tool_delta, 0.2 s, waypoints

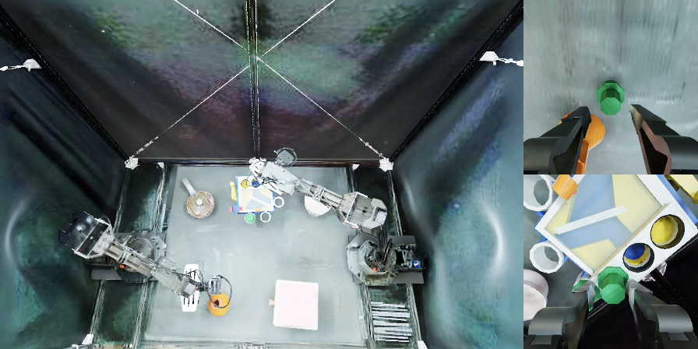R 11 1055 446, 0 97 25, -74 -17 65, 33. L -260 1171 65, 0 100 0, -4 0 100, 42. Camera 1241, -1 91 41, 100 1 0

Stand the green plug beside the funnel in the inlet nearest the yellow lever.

R504497462498501495501 L499501515500500498501
